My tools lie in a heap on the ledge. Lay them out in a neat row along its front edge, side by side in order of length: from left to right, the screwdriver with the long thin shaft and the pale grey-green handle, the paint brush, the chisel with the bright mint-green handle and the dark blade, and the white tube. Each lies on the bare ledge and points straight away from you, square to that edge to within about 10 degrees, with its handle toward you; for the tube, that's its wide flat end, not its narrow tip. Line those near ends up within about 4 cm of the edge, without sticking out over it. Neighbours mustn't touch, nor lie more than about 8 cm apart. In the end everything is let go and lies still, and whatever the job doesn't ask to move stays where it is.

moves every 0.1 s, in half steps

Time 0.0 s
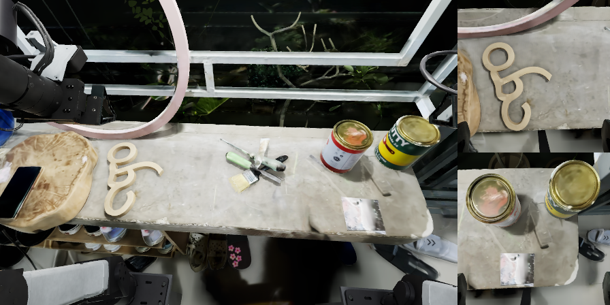C556 R598578319504588547600500492098 L426580328504589546600499492098

R475512513496502502460
R452522527492504503460
R437532538489506504480
R439538542486512504500
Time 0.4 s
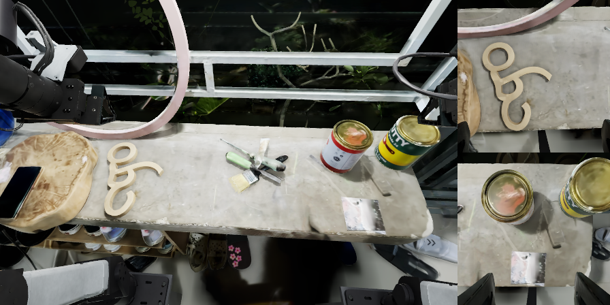C556 R589582323501591542600502495058 L426580328504589546600499492098

R440536543487516502500
R440532543490518502500
R441526546493518502500
R441520549495518503500
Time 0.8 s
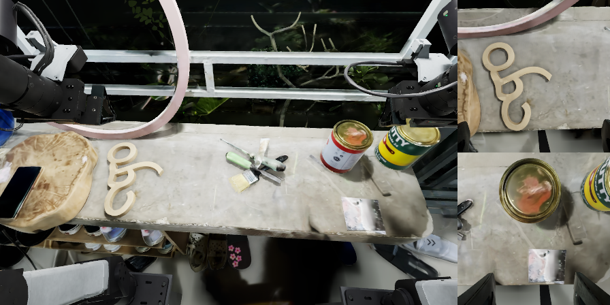C556 R577590328500595532600502492057 L426580328504589546600499492098

R438516552497518503500
R435514552497516503500
R432514552497516503500
R434514551496516505500
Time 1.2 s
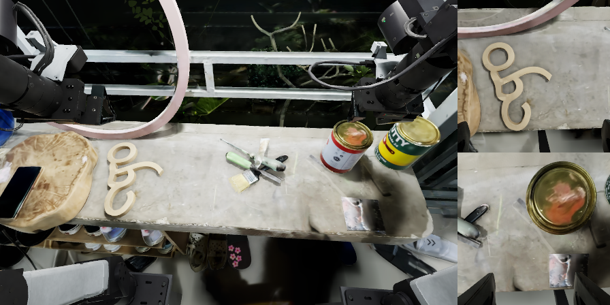C556 R567594335500596527599503489057 L426580328504589546600499492098

R434518548496516505500
R434518548496514505500
R431518548495514506500
R429520547495514506500
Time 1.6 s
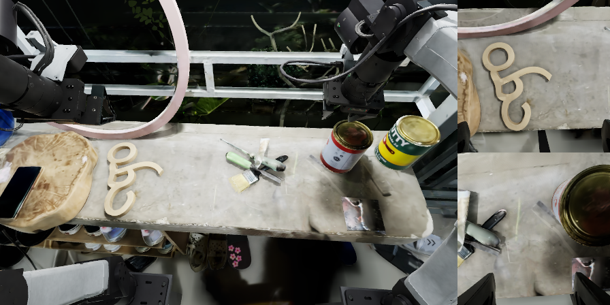C556 R554600343499598520599504484057 L426580328504589546600499492098

R426522547493512508500
R423522544493512508500
R422526546496512510500
R421530545498512511500
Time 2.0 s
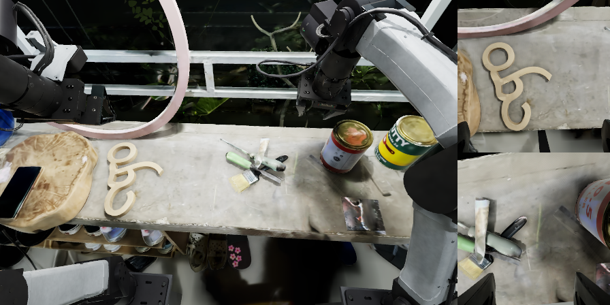C556 R544606350499599516598505480057 L426580328504589546600499492098

R420530542498510514500
R424538537498510514500
R427546534497510516500
R427550534497510516500
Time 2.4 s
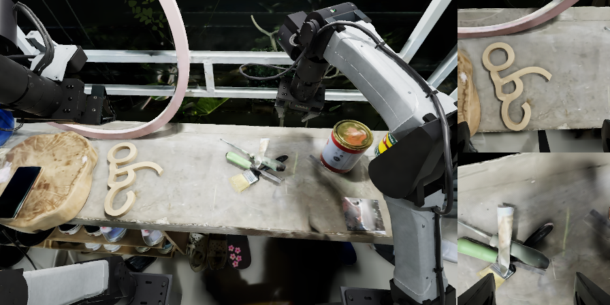C556 R533614356494599513597509476057 L426580328504589546600499492098

R437556532495508514500
R449556524494508510500
R460550518492508509500
R464540516495506509500
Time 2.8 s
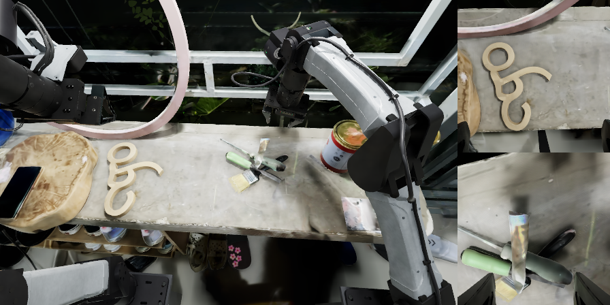C556 R528624359492599508595510472057 L426580328504589546600499492098

R468530512498504509500
R472522510498502506500
R478520507
R482526505496502502500
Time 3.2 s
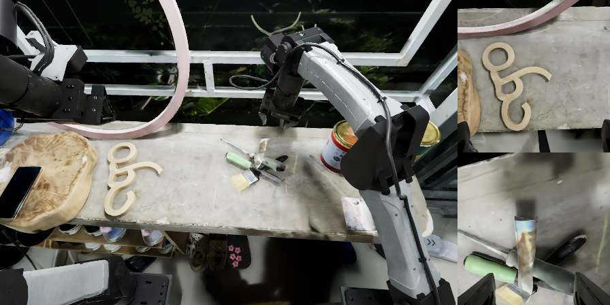C556 R526627360490599506595511471057 L426580328504589546600499492098

R484524500
R483524501494502500500
R484524500
R483524504497500500500
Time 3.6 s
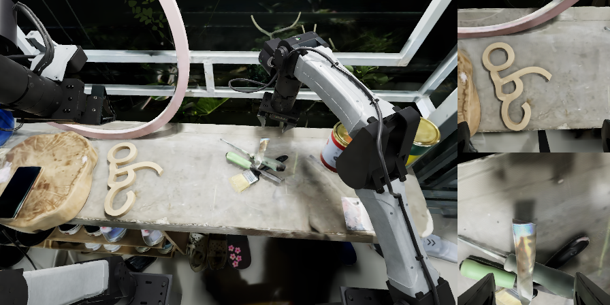C556 R525630360491599504595510470057 L426580328504589546600499492098

R486516498
R487512499
R486506501
R487502502
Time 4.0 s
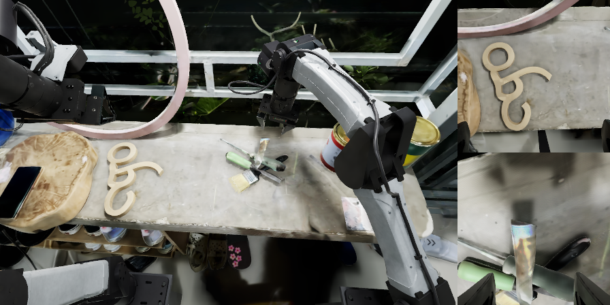C556 R525631361491600503595509470057 L426580328504589546600499492098

R487502502
R489502501
R493502499
R496502502
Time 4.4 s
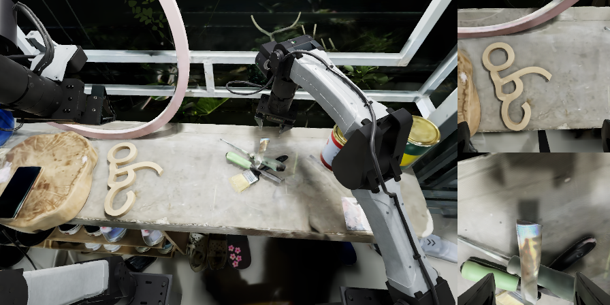C556 R524632361491599504595510470057 L426580328504589546600499492098

hold
hold
hold
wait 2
R494526492492502506500
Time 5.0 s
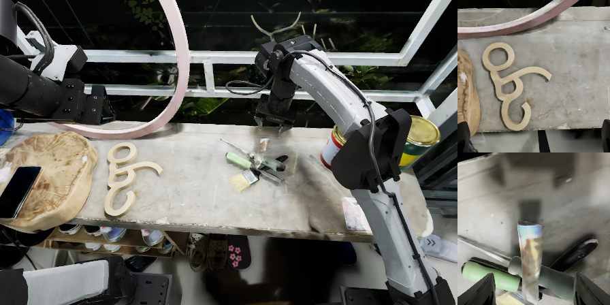C556 R523632361490599504595510470057 L426580328504589546600499492098

R488546487485502511500
R489560479479502511500
R490546484482502511500
R494546489488502508500
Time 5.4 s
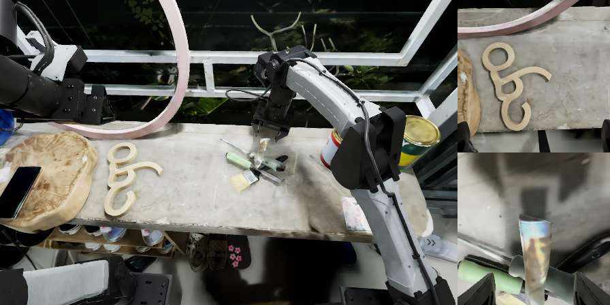C556 R520639358485599496594513469057 L426580328504589546600499492098

R497546492490502505500
R501542490492502501500
R502532494
R505528497
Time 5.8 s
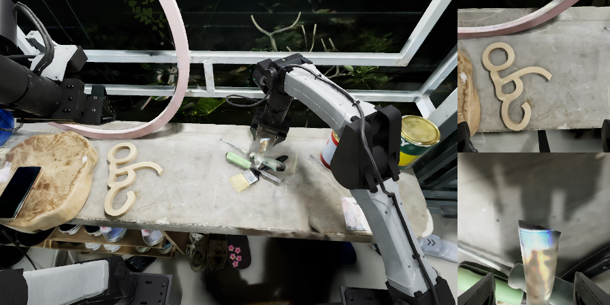C556 R520643358484598494594514468057 L426580328504589546600499492098

R505530497
R504532495
R503532497
R504530495
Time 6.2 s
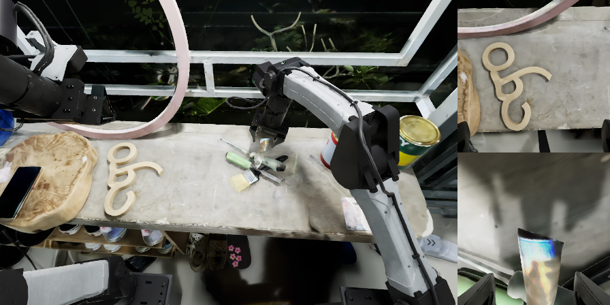C556 R519646358483598494594514468057 L426580328504589546600499492098

R504526495
R504520493
R504518493
R504516495
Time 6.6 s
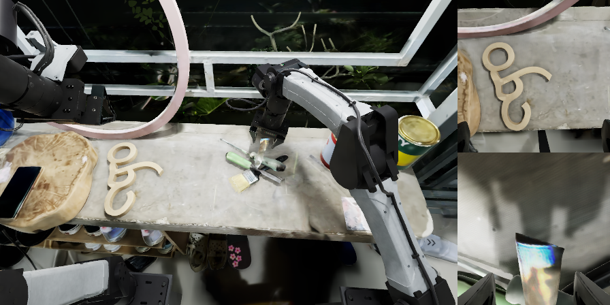C556 R519647358484598494594514468057 L426580328504589546600499492098

R502514494
R504510495
R503508497
hold
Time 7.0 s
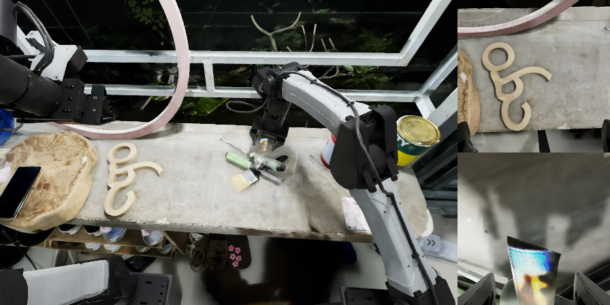C556 R520649357484598492594512468057 L426580328504589546600499492098

hold
hold
R502498501502500501460
R502498501502500501460
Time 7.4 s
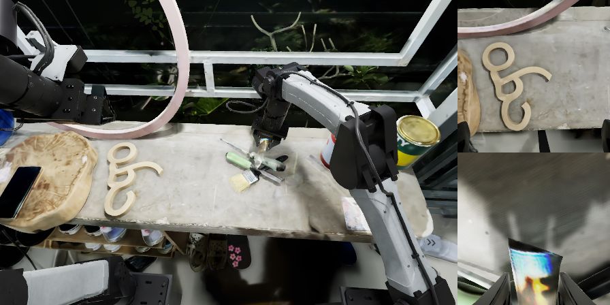C556 R520649358484598492594513468035 L426580328504589546600499492098

R501496498500500500465
R503494500500500500476
R503494500500500500476
R503494500500500500476
R500462500503494500490
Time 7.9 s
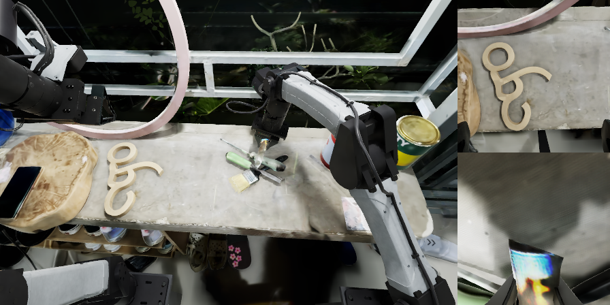C556 R520649357484598491594512467024 L426580328504589546600499492098

R500430500504486501490
R495424512514472505490
R491442519522460509490
R492464503516450503490
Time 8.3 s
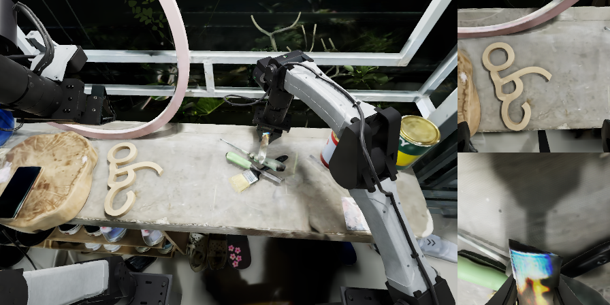C556 R520641357484598492597514479024 L426580328504589546600499492098

R490458494516446503490
R480458490516442503490
R473466482514440502490
R469466478514438502490
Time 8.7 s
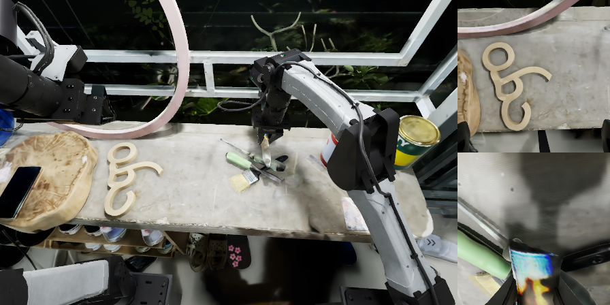C556 R518640354485598490599515505024 L426580328504589546600499492098

R470470479516438500490
R474470478516440500490
R477470477514440499490
R478468473514440499490
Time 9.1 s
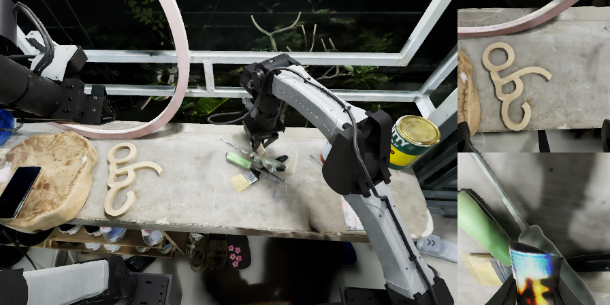C556 R514640349488598487593516532024 L426580328504589546600499492098

R479466476514440502490
R478466473513440501490
R480464474514440502490
R479466476516440500490
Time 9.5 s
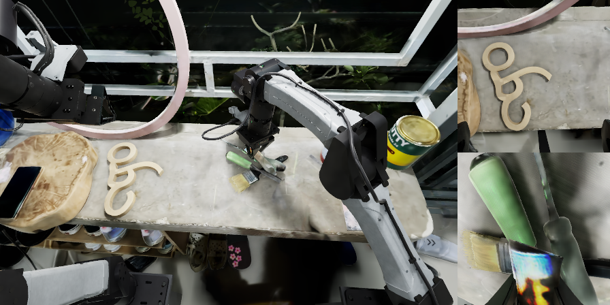C556 R511641344492599485581515557024 L426580328504589546600499492098

R478464473516440500490
R477464477513440501490
R477466477513440501490
R476466482511440502490
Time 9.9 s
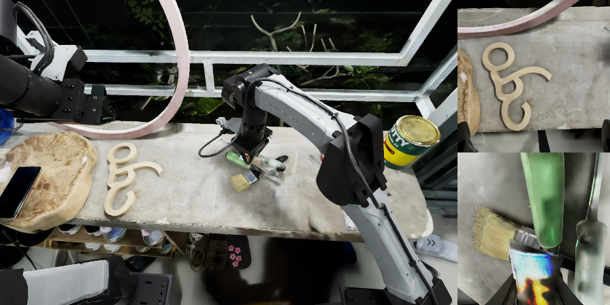C556 R507640339496599485562514577024 L426580328504589546600499492098

R476468482513440503490
R473468482514440505490
R475472480513438503490
R476470476513438503490
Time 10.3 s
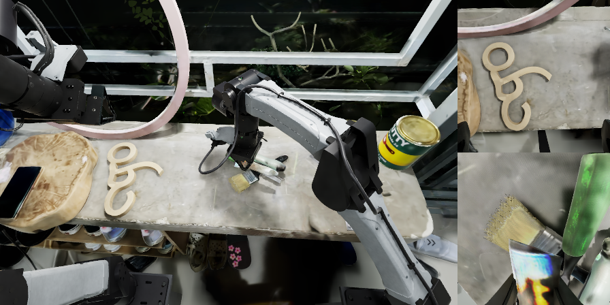C556 R504641334501599485537514592024 L426580328504589546600499492098

R476468476512440505490
R477468477512440505490
R476466479510440504490
R476468479510440504490
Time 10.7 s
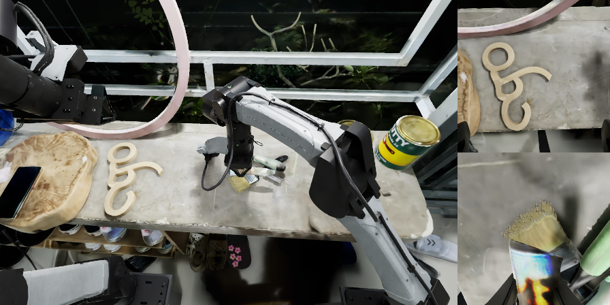C556 R501641329504599486510514599024 L426580328504589546600499492098

R473468479512440505490
R473468479510440506490
R477468477509440505490
R479468476507440504490
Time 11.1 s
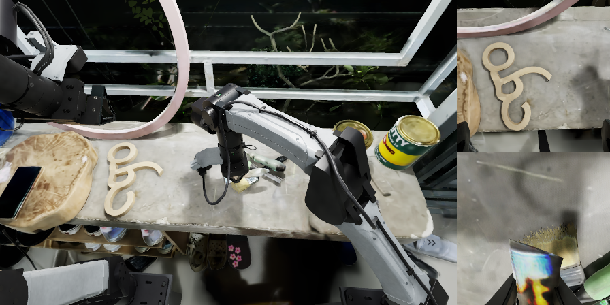C556 R497641325506599487482514597024 L426580328504589546600499492098

R479468476507440504490
R476468476509440505490
R476468476508440507490
R477470475508440507490
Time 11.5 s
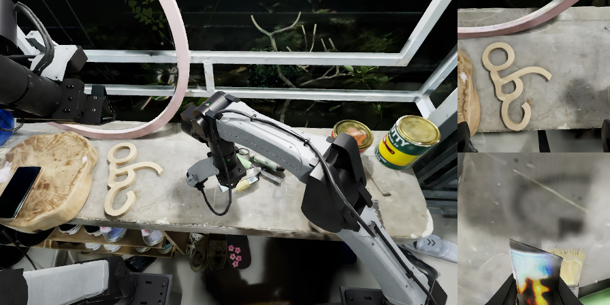C556 R494641320509599489456514589024 L426580328504589546600499492098

R477468475506440505490
R477468475506440505490
R473468476508440507490
R472468478508440507490
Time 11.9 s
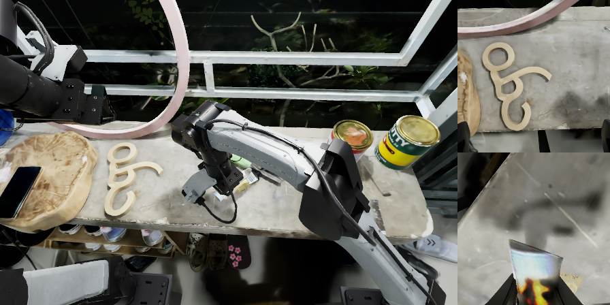C556 R490642315511599490433515573024 L426580328504589546600499492098

R474470478506440508490
R473472479506440508490
R476476479506440508490
R479484481506440508490
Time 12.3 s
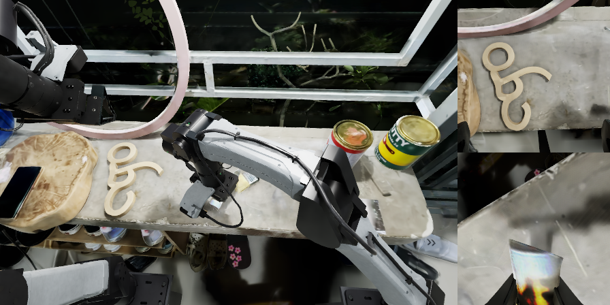C556 R488642311512599492417514554024 L426580328504589546600499492098

R481492486506438508490
R487498494505438507490
R492500501505438507490
R495508503505444507490
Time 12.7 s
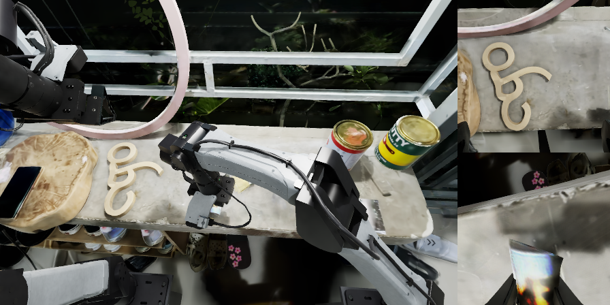C556 R486648309511599494404512526024 L426580328504589546600499492098

R495510503506452505490
R495504503506462505490
R493498505506474505490
R493494502506482505490
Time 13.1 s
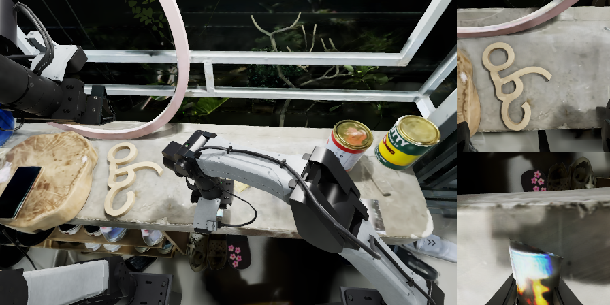C556 R486653309511599494401511510024 L426580328504589546600499492098

R493492502507488504490
R493492502507492504490
R492488503509494505490
R496490502507494504490
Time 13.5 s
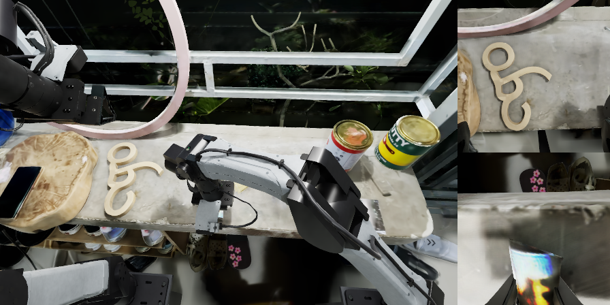C556 R486656309510599495401511509024 L426580328504589546600499492098

R497492500507494504490
R498496499506496502490
R498496499504496501490
R498496499504496501490
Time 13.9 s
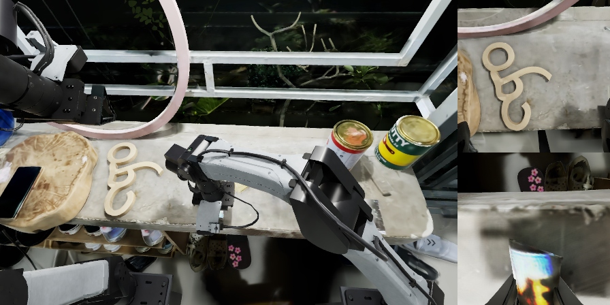C556 R486656309509600496401509508024 L426580328504589546600499492098

R498496499504496501490
R498496499506496500490
R498496499504496498490
R498496499504496498490
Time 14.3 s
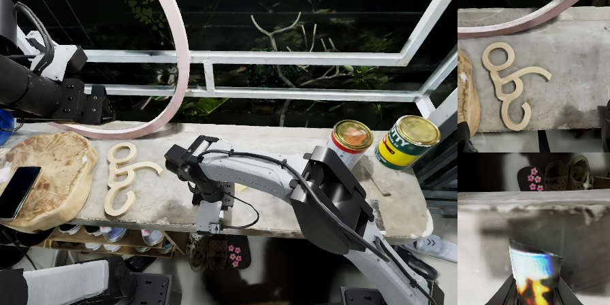C556 R486656309509600497401509508024 L426580328504589546600499492098

R498496499
R498496499
R498496499
R498496499
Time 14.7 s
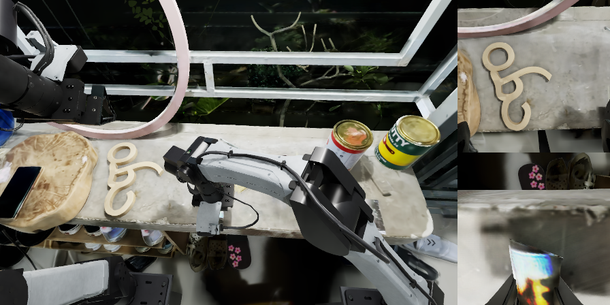C556 R486656309510600498401510507024 L426580328504589546600499492098

R500496500
R500496500
R500496500
R500496500
R500496500
R500496500
R499496502
R499496502
R497496500
R497496500
R499496502
R499496502
R499496502
R499496502
R497496500
R499496502500500503524 L500500500500500500460
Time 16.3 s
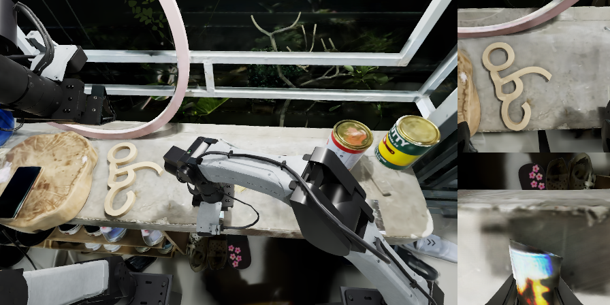C556 R486656309510600499401510507026 L426580328504589546600499492087

R499496502500500503524 L500500500500500500460
R500498500500500500519 L500500500500500500469
L500500500500500500487
R500506500 L500500500500500500494
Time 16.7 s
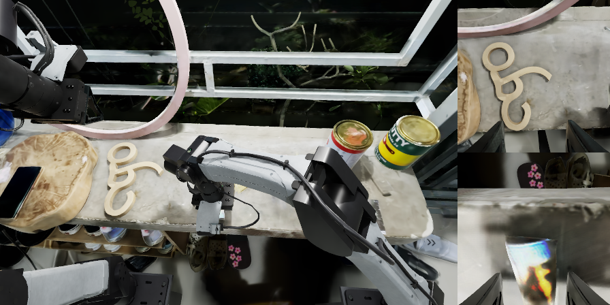C556 R486654309509600499401509507047 L426580328504589546600499492046

R500506500
R499506502
R499506502
R499476502500502500500 L514508505497510500500
R499446502499504502500 L529516510494520500500
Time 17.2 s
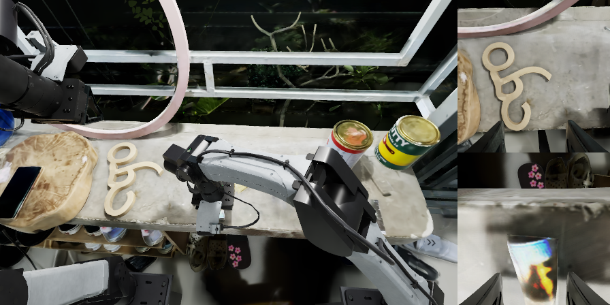C556 R486653309510600499401510507047 L427580328505589545600499491046

R496420502500506503500 L540522512493530502500
R490436505503506505500 L535520509494526500500
R498432506503516508500 L537520509494528500500
R510422501503524508500 L542524510494532500500
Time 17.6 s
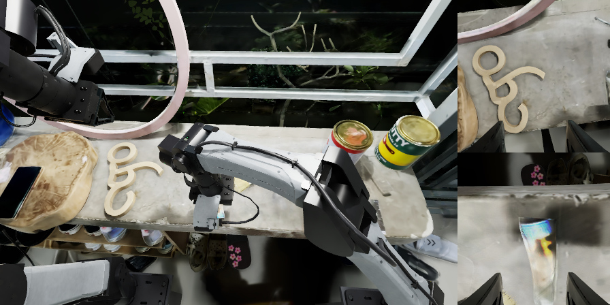C556 R487645309511599498401511509047 L431582330509590542598500480046

R514402502504532511500 L549530514492538501500
R531402501505536515500 L551530515492538501500
R551416500505538515500 L553530515492540501500
R575436497504540511500 L553528515493540502500
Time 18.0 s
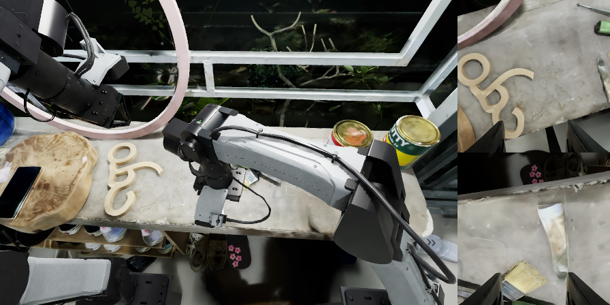C556 R492630307505600500403505523047 L438587332514593535593500463046

R585462497502540507500 L552526514494540500500
R589478496499538504500 L552526514496540502500
R592484493499538504500 L552524514496540502500
R563490495499528504500 L539518510497530500500
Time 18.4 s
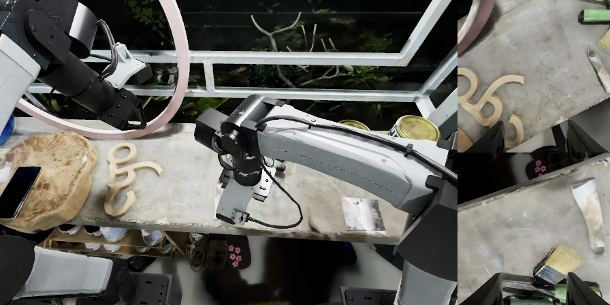C556 R506625306502600502408502539047 L445591334518594528585500447046

R562488493499528504500 L538518512497530500500
R570488493500530506500 L542516513497532500500
R587486492500536506500 L552518517497538500500
R562486496500528506500 L541510514500528500500
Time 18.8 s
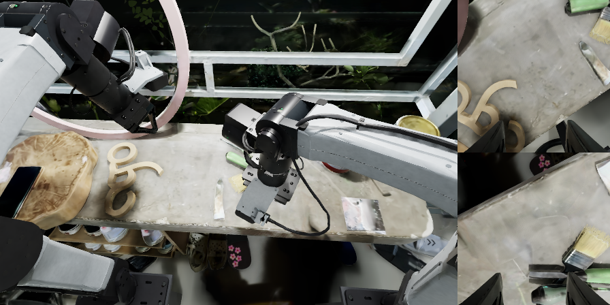C556 R517623305500600503414498550047 L450595335520596521577498436046

R561488495500528506500 L541504514503530500500
R569494491499530504500 L544502517503532500500
R587492489500534503500 L551508521502536501500
R561490495502526504500 L539504516503528500500
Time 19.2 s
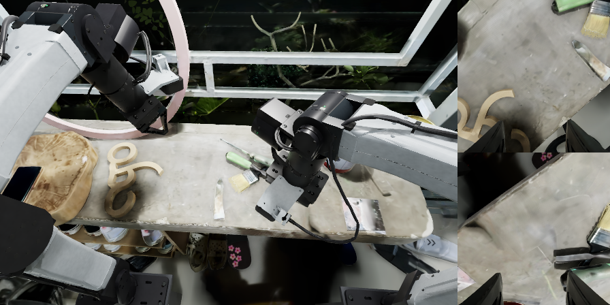C556 R528620304498600505421495561047 L455598336520597516568498426046

R561492495502526504500 L539504513503530500500
R570496493500530503500 L542502516503532500500
R587494492500534503500 L552510519502538501500
R562492493500526503500 L541508514500528500500
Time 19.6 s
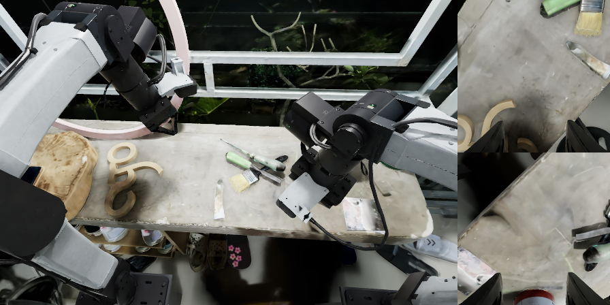C556 R537618303497600508429492570047 L460600338521597513558499419046

R562494490499524502500 L540506512500530500500
R573498487497528500500 L542504513502532501500
R590496486499532502500 L550510512500536503500
R564496487499524502500 L537508509500528503500
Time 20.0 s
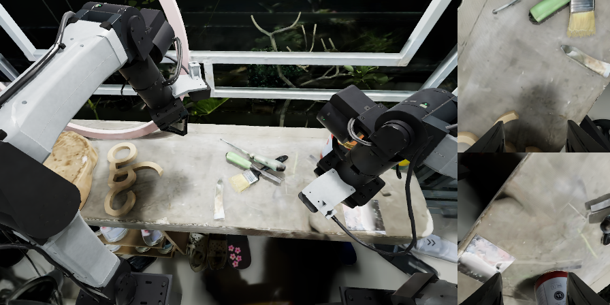C556 R550614303495599512440487579047 L466603340520598508545498411046

R563498486499522502500 L536508510500528503500
R570500484497524500500 L538508512502532504500
R587498480497530500500 L546514514502536504500
R559498485497520500500 L535512509502528504500
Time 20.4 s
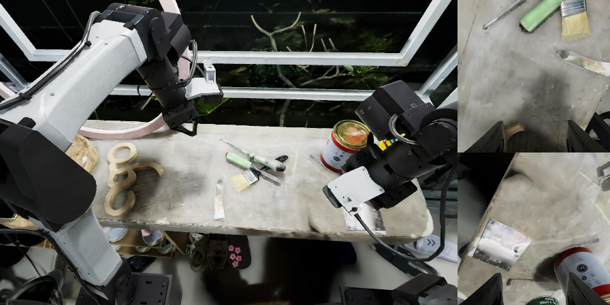C556 R561612302496599516452484587047 L472606342520598504532498405046

R559500485497518500500 L532510509500528506500
R570502484497520500500 L535510512502532507500
R585496482499526502500 L544516517502536507500
R556498482499516502500 L533514511502528504500
